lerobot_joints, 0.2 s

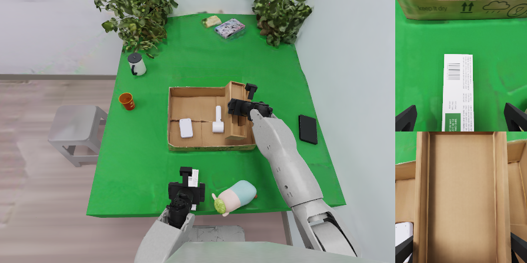R joints -10 -10 16 79 -40 -40 -14, 673 -123 192, 66 25 -71, 1 -95 -32, 78. L joints -32 13 -21 -113 23 39 -25, 323 96 148, 58 -9 -81, -8 -100 6, 89. Torso joints -65. Base. Head 0 63. Camera 161 60 946, 45 0 -89, 0 -100 0
{"right_j1.pos": -10.3, "right_j2.pos": -9.6, "right_j3.pos": 15.7, "right_j4.pos": 79.2, "right_j5.pos": -40.4, "right_j6.pos": -40.3, "right_j7.pos": -14.1, "right_grip.pos": 87, "left_j1.pos": -31.6, "left_j2.pos": 12.9, "left_j3.pos": -21.5, "left_j4.pos": -113.5, "left_j5.pos": 22.8, "left_j6.pos": 38.9, "left_j7.pos": -25.3, "left_grip.pos": 99, "t1.pos": -65.0, "forward.pos": 0.0, "left.pos": 0.0, "turn_left.pos": 0.0, "pan.pos": 0.0, "tilt.pos": 63.4}

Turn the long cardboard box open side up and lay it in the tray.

{"right_j1.pos": -11.5, "right_j2.pos": -9.0, "right_j3.pos": 15.9, "right_j4.pos": 76.8, "right_j5.pos": -38.8, "right_j6.pos": -42.2, "right_j7.pos": -19.5, "right_grip.pos": 82, "left_j1.pos": -31.3, "left_j2.pos": 13.5, "left_j3.pos": -22.5, "left_j4.pos": -112.7, "left_j5.pos": 23.2, "left_j6.pos": 39.1, "left_j7.pos": -27.8, "left_grip.pos": 100, "t1.pos": -65.0, "forward.pos": 0.0, "left.pos": 0.0, "turn_left.pos": 0.0, "pan.pos": 0.0, "tilt.pos": 63.4}
